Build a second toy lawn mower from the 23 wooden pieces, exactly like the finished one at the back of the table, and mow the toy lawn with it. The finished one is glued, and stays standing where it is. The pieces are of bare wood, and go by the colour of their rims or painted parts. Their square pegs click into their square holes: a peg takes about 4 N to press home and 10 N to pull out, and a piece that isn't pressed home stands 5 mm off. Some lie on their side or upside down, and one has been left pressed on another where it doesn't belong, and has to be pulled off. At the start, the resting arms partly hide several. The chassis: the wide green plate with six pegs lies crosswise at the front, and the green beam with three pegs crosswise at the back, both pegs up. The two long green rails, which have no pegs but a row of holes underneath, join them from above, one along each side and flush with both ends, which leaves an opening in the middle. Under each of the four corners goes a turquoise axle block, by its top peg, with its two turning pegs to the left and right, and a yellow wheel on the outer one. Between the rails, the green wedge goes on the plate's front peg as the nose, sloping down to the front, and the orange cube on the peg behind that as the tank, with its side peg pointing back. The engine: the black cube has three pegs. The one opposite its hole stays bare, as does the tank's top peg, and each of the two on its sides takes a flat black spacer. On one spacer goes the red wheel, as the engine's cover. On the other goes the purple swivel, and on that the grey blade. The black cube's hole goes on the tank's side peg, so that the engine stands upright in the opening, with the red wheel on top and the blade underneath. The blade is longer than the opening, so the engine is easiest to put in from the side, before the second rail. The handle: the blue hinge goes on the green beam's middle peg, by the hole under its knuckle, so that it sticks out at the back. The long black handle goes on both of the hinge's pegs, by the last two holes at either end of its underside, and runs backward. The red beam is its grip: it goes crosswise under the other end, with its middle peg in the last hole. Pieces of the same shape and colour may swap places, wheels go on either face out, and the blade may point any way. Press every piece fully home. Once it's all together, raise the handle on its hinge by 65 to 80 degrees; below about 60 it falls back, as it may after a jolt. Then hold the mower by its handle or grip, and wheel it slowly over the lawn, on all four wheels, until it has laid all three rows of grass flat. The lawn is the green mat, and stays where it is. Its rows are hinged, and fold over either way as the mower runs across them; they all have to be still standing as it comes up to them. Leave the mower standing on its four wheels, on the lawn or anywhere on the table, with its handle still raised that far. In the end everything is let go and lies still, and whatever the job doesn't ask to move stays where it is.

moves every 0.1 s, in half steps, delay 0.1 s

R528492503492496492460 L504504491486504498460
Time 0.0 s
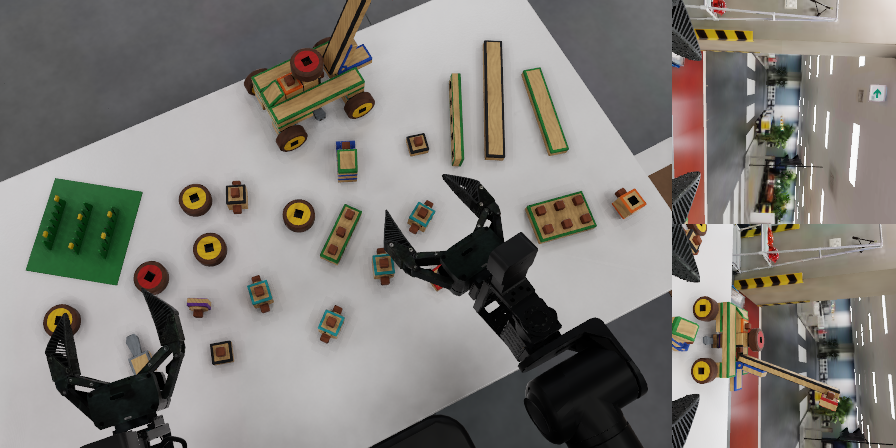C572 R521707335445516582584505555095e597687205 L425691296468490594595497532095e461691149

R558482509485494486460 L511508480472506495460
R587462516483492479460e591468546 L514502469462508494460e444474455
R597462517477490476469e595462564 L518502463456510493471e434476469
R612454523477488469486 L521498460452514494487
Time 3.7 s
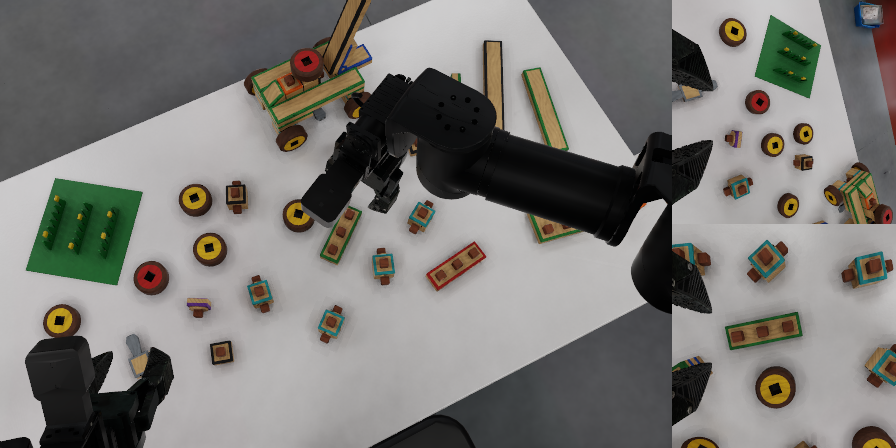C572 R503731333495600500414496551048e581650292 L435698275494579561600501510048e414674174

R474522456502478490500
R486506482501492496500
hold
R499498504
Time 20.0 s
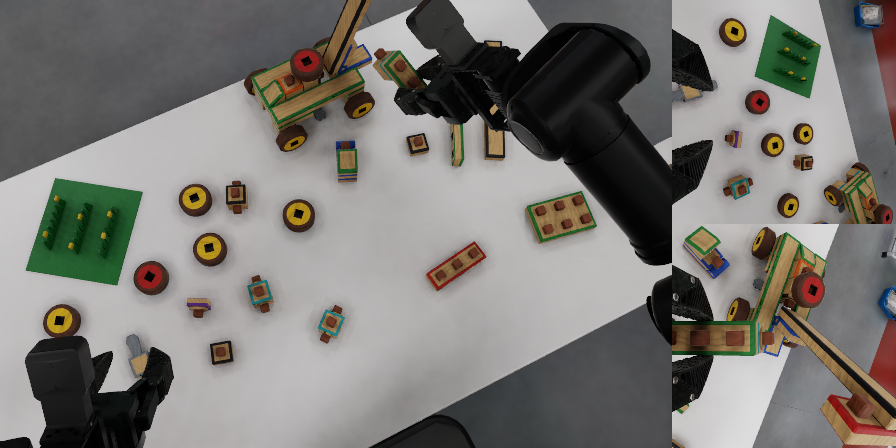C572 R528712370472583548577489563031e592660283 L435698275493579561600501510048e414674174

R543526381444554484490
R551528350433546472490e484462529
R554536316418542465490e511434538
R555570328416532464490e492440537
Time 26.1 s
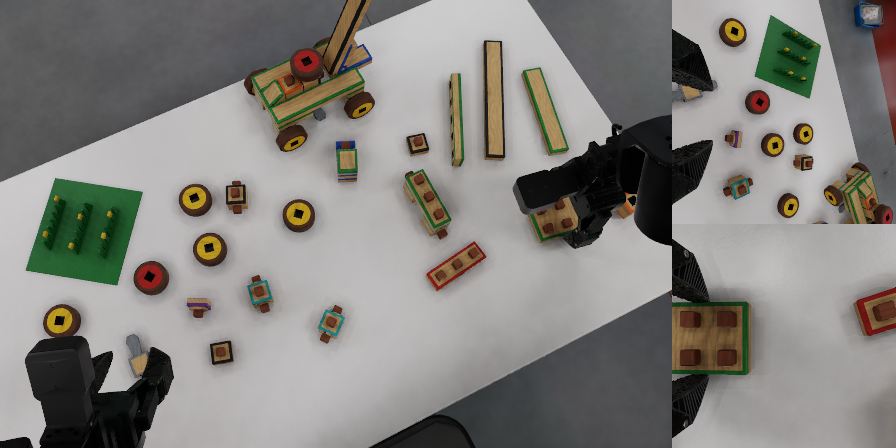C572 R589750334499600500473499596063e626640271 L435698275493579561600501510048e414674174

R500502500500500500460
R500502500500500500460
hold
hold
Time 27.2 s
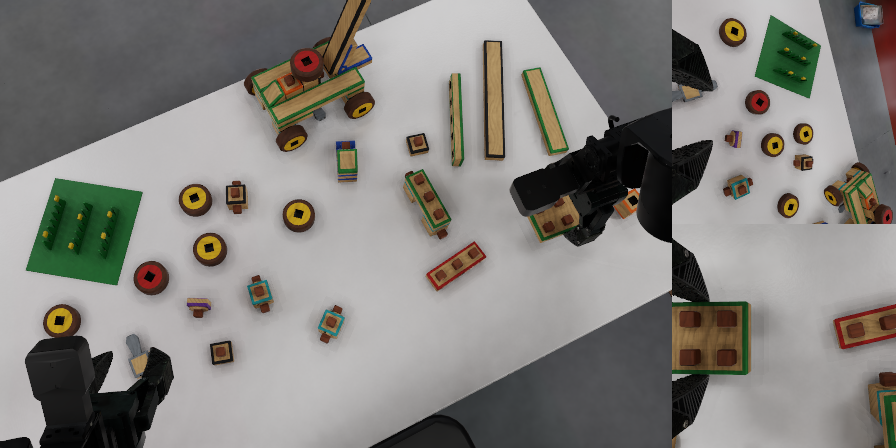C572 R579738330500600500459500591063e627637271 L435698275493579561600501510048e414674174

R363464461502462500490
R356472457500464502490
R352474458500464502490
R354478458501464502490e434560531
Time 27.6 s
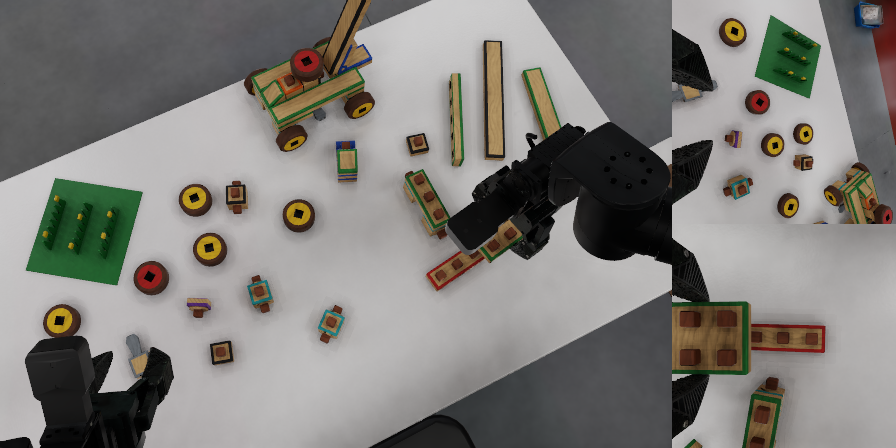C572 R553732322501600500437501578063e619643276 L435698275493579561600501510048e414674174

R352480456501464504490e424560530
R354488450499464504490
R353488452500462502490
R362494450500462502490
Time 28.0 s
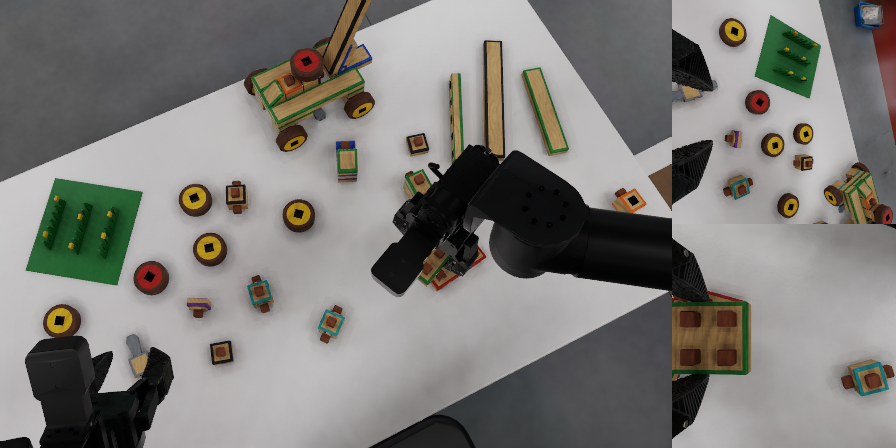C572 R525729313500600500420500560063e604653282 L435698275493579561600501510048e414674174

R371500448500464502490
R407524445500472500490
R435540446500478500490
R474530466500488500490
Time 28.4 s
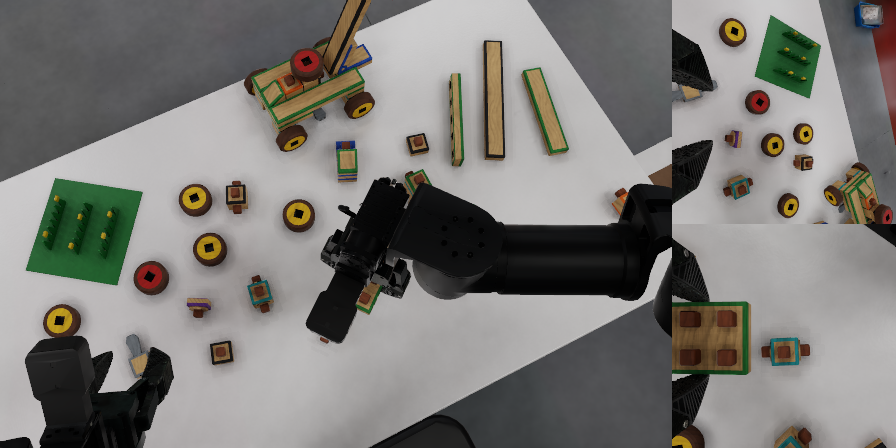C572 R505733303499600500409499542063e590658285 L435698275493579561600501510048e414674174

R491512487e493496504
Re499490506
R501498502
hold
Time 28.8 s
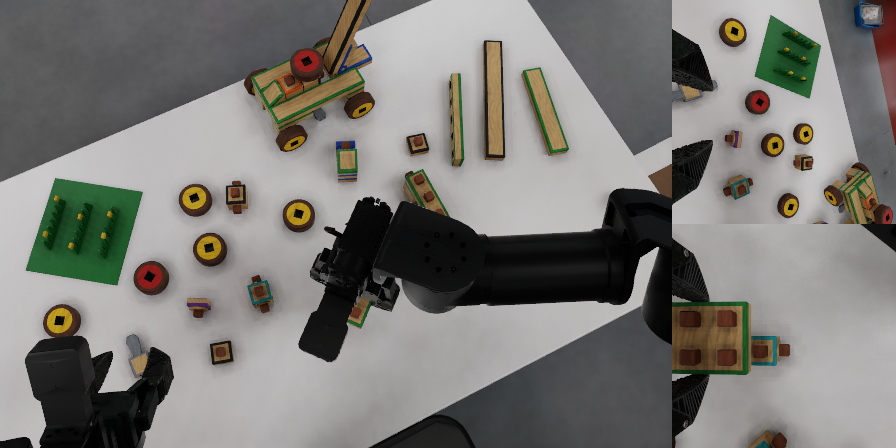C572 R504735301499600500408499540063e587659285 L435698275493579561600501510048e414674174

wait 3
R495498486
R490496473
R489502470
R492510475
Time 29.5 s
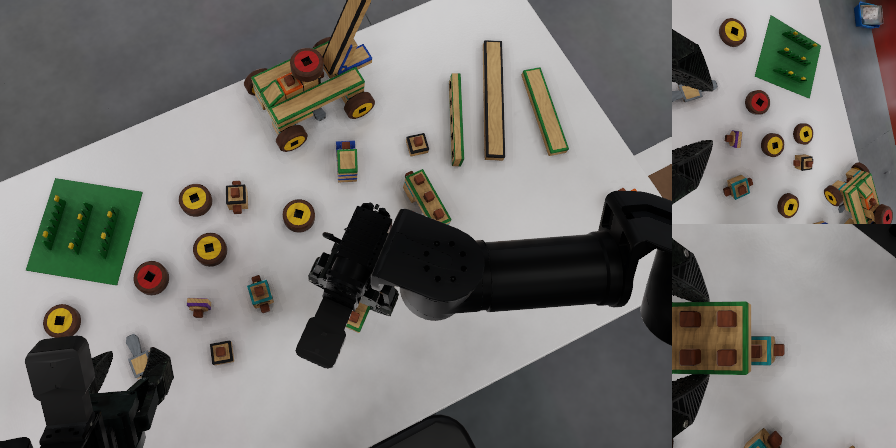C572 R503734298499600501409499540063e587660285 L435698275493579561600501510048e414674174

R498518485
R498524491e493496504
R499518496e494492507
R502506500
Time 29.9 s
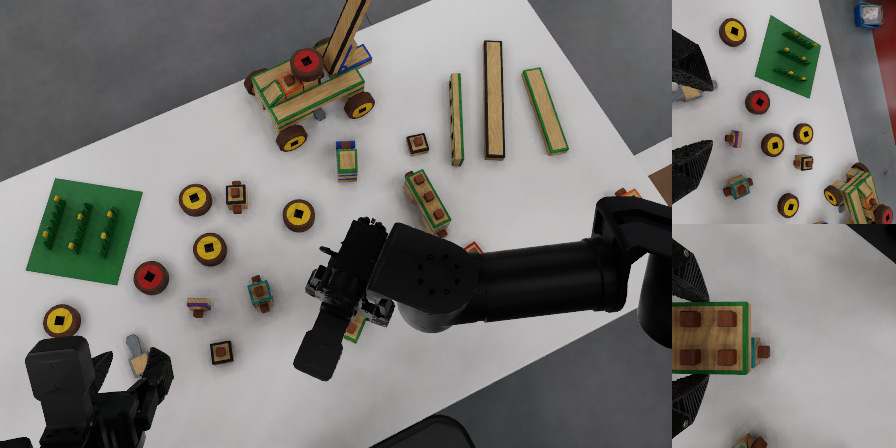C572 R502738296499600500408499540063e586660285 L435698275493579561600501510048e414674174

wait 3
R500500500
R500502502
R500506500
R500508500
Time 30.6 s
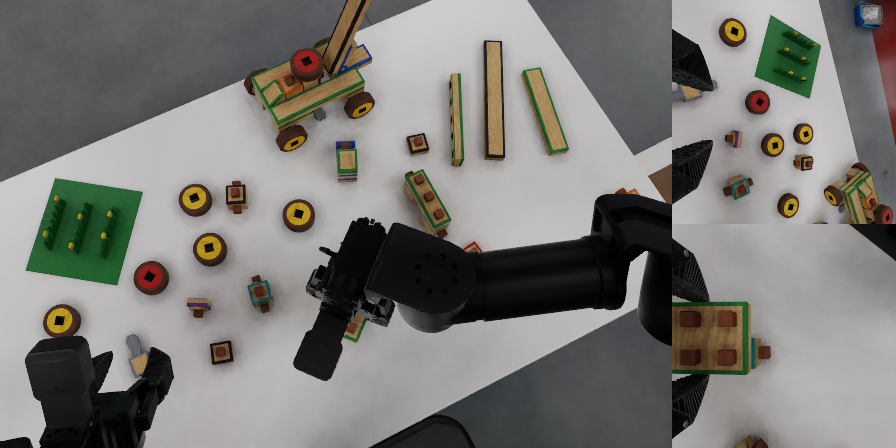C572 R503738296499600501409499540063e586660285 L435698275493579561600501510048e414674174

R498508500
R498510500
R500510498
R507510498e501492504
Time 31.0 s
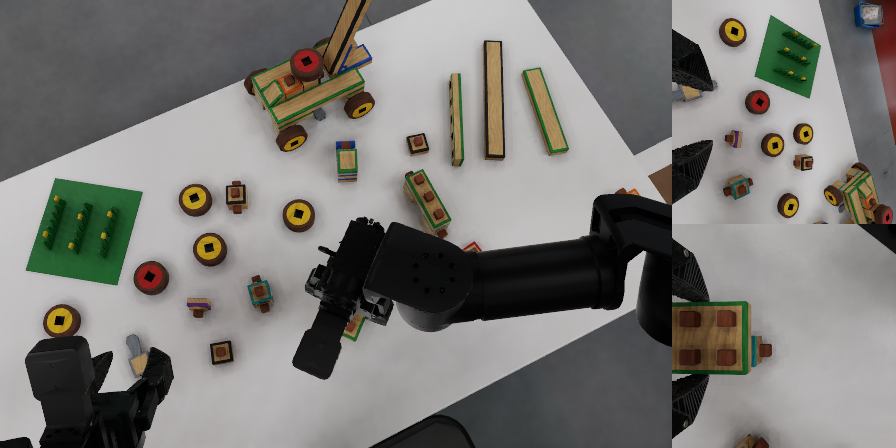C572 R502739297499600501409498540063e586659286 L435698275493579561600501510048e414674174

R508510494e501492504
R510506492
R506506491
R504506491
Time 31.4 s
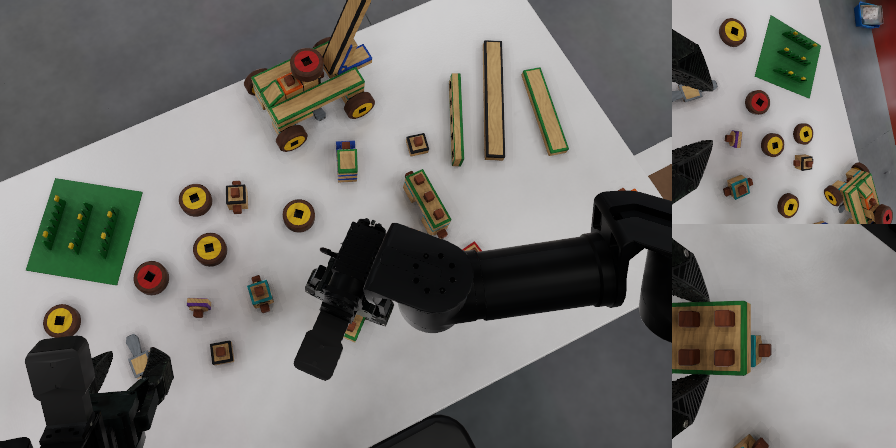C572 R502739297498600501409498540063e586659286 L435698275493579561600501510048e414674174

R504506493
R501506496
R503508495
R505508495
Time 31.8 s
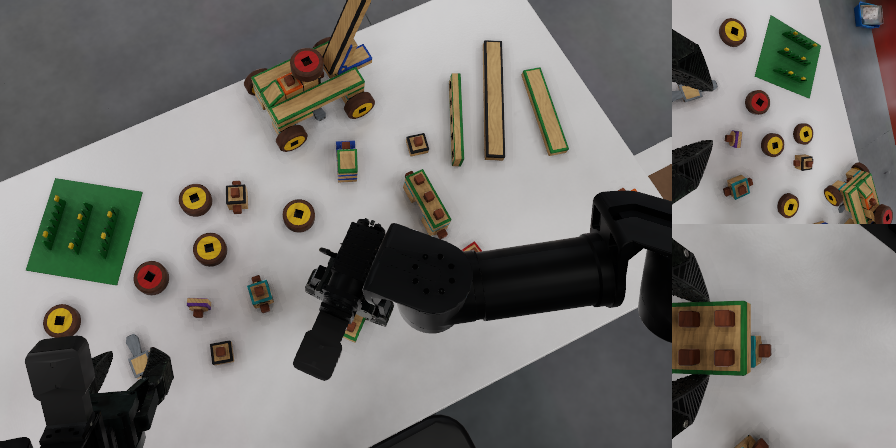C572 R502739297498600501409498541063e586659286 L435698275493579561600501510048e414674174

R505508495
R505508495
R505508495
R505508495
R505508495
R505508495
R500500500
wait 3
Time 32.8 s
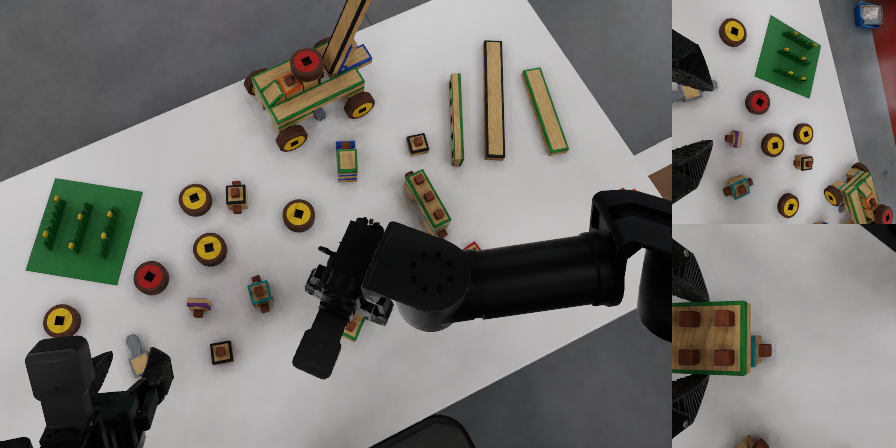C572 R502739297499600501409499540063e585658286 L435698275493579561600501510048e414674174

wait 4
R503500497
R506500493
R506502491
R505504495
R504506501
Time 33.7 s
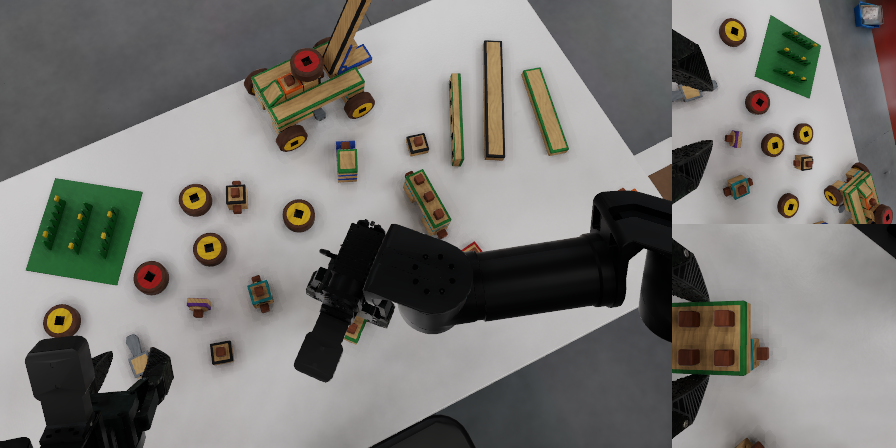C572 R502739296499600500408499540063e586659286 L435698275493579561600501510048e414674174

R505506505
R503504505
R501502504
R498500500
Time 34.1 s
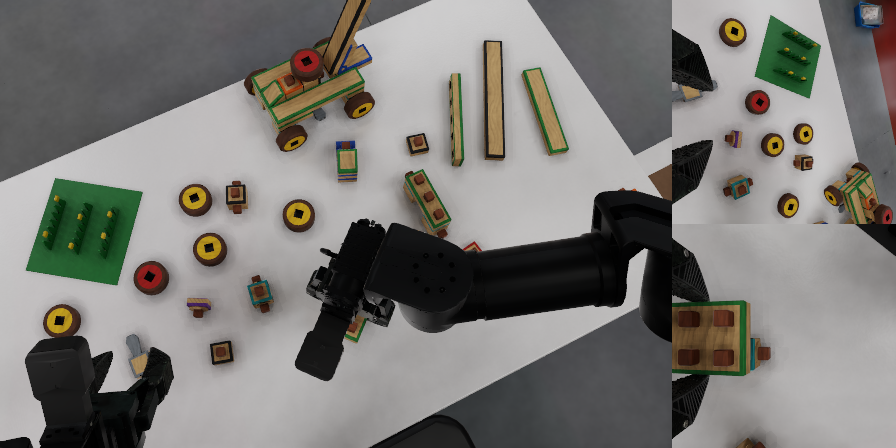C572 R503740297499600500408499540063e586659286 L435698275493579561600501510048e414674174

R495502495
R499506498
R502508500
R501504502
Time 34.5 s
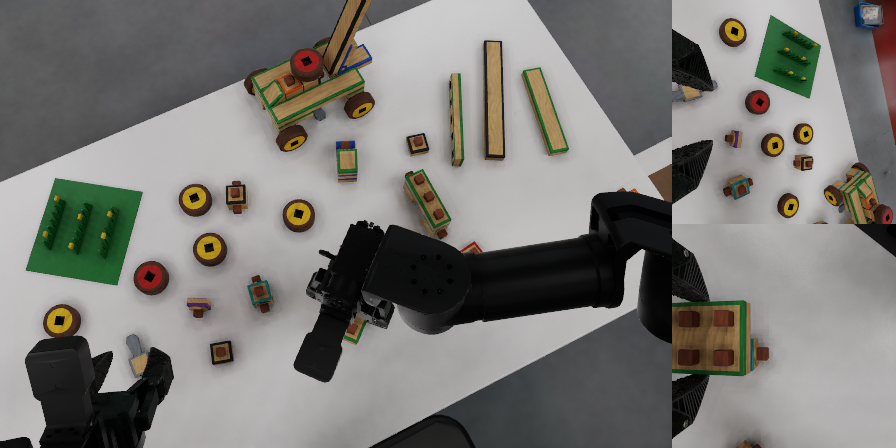C572 R503741296499600500408499540063e585659286 L435698275493579561600501510048e414674174

R501504502
R501504502
R501504502
R500500500
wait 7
R501496504512498495490
R500494508523498489490
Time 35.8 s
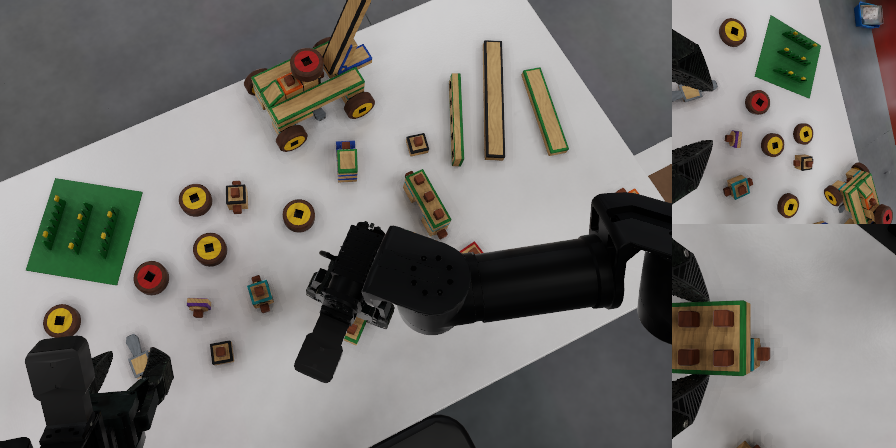C572 R503741297501600504409499540063e585659286 L435698275493579561600501510048e414674174

R499498498515498491490
R500504494
R502506499
R500508500
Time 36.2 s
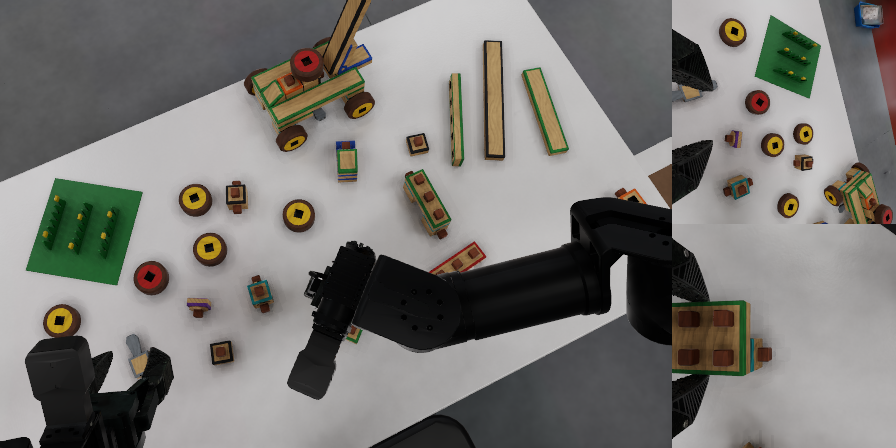C572 R503740297504599511408499540063e582660286 L435698275493579561600501510048e414674174

R502510499
R503510497e499492506
R503508497e499490506
R500500500
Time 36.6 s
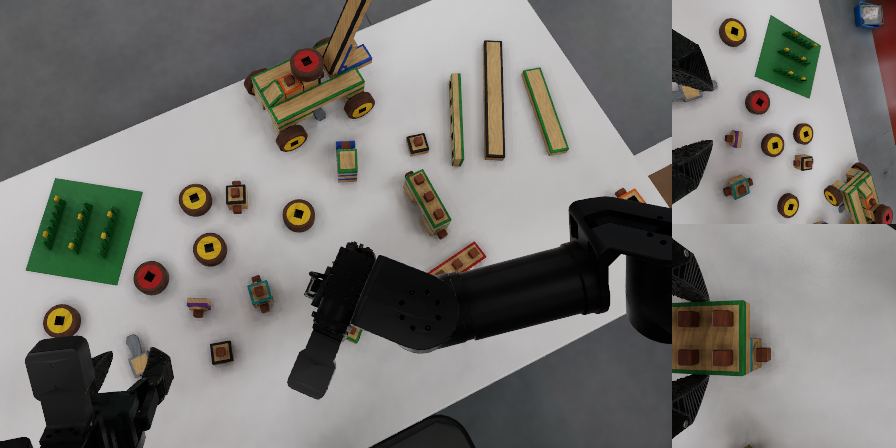C572 R503741297504599511408499540063e582659287 L435698275493579561600501510048e414674174

hold
hold
hold
hold
hold
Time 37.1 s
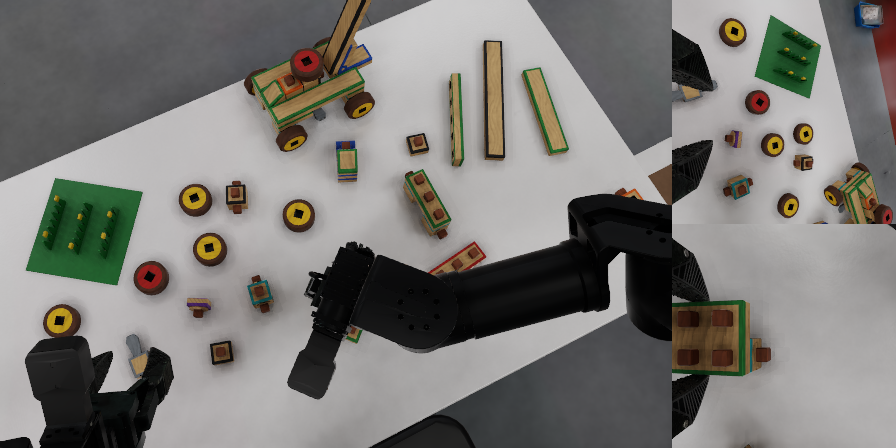C572 R503741297504599511408500540063e582658287 L435698275493579561600501510048e414674174

hold
R495466503502492500490
R492432506502484500490
R462432534503458503490
R439452559503434503490
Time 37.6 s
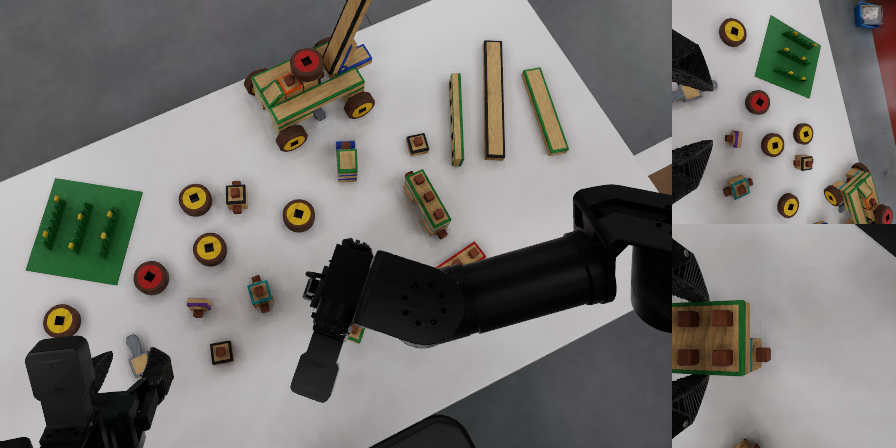C572 R500734297503599510403501524063e580654290 L435698275493579561600501510048e414674174

R426476570506428501490
R421490566506428501490
R426512522504446501490
R434522491504466501490
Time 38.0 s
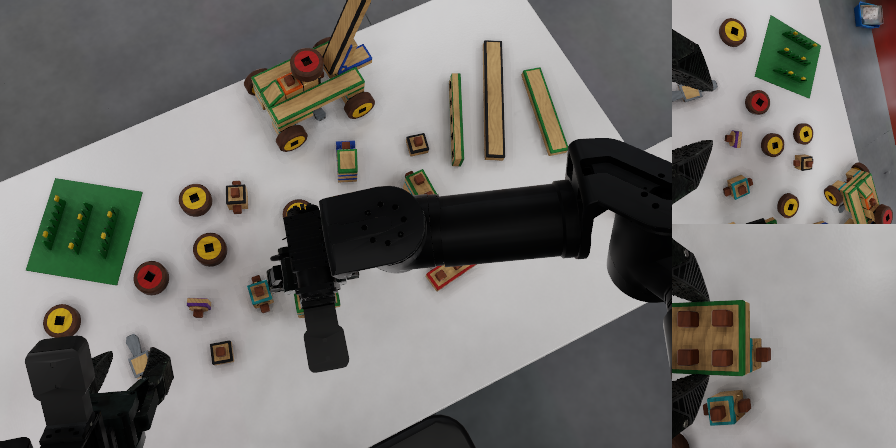C572 R486732307497599512403500476063e572647294 L435698275493579561600501510048e414674174

R460518479502482500490
R483504494
R497496505
R497496505
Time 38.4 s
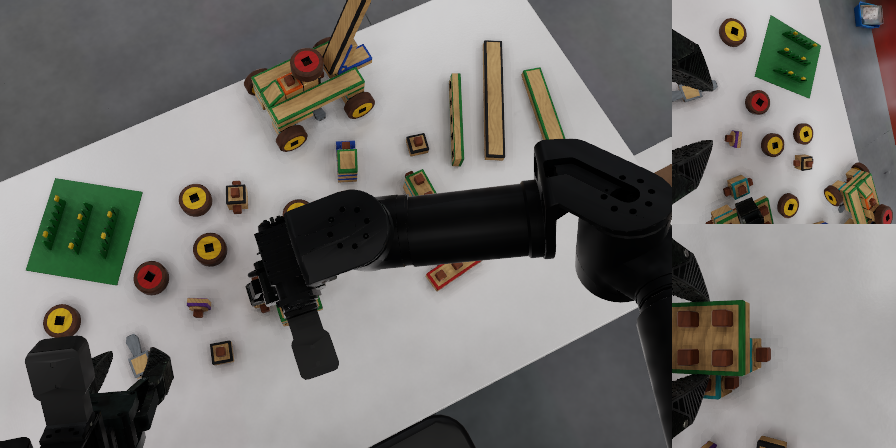C572 R481735304496599512405500469063e565647294 L435698275493579561600501510048e414674174

R497496505
R497496505
R497496503
R498498501
hold
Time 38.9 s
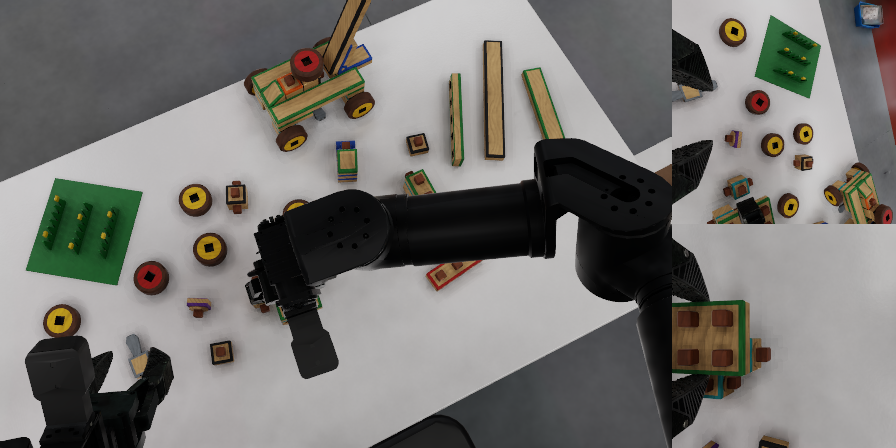C572 R481735304496599513405500469063e565647294 L435698275493579561600501510048e414674174

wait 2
R481500479
R463500458
R463504451
R475510462
